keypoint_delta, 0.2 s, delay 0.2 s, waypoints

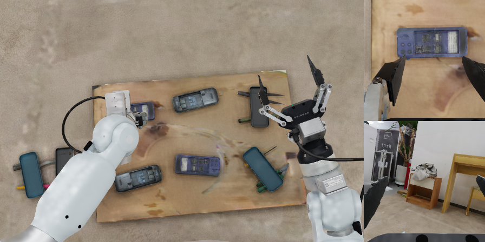R 193 850 324, -36 -32 88, 93 -18 31, 96. L -148 1275 337, -2 92 39, 100 -1 8, 66. Camera 1391, 0 97 25, 100 0 0

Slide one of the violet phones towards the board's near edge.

L501514507493505490503503490
